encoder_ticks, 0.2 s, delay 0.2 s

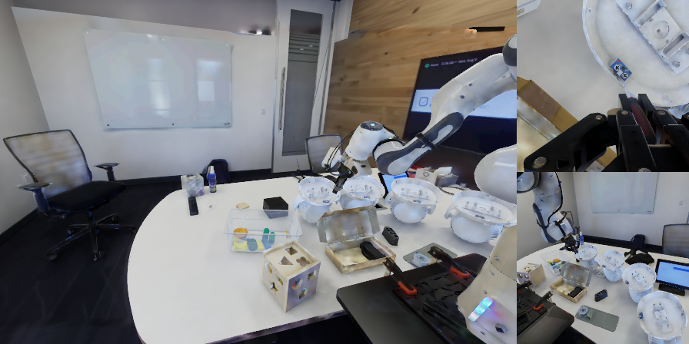R joints -63 38 60 -131 -89 154 -159, 580 22 253, 40 -2 -91, 64 -71 29, 14. Camera -150 634 655, 89 -29 -35, -29 -96 3
1330,2477,2728,553,1037,3795,238,14

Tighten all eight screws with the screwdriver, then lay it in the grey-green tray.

1336,2488,2725,561,1026,3790,242,0
